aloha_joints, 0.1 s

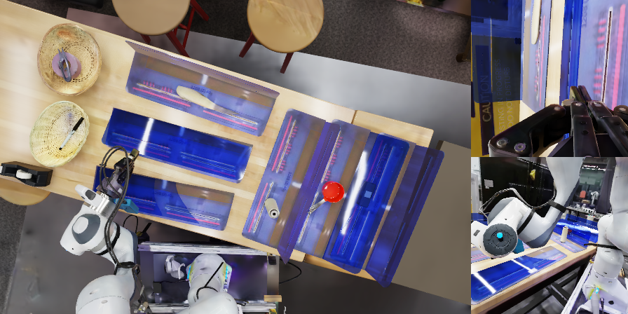R joints 30 8 14 -139 -88 120 44, 495 225 65, 76 -44 -47, -47 12 -87, 3. Camera 650 -110 1101, -16 0 -99, 0 -100 0
[0.522, 0.142, 0.253, -2.421, -1.530, 2.091, 0.769, 0.03]

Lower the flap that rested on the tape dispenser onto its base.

[0.556, 0.177, 0.266, -2.453, -1.603, 1.993, 0.911, 0.00]
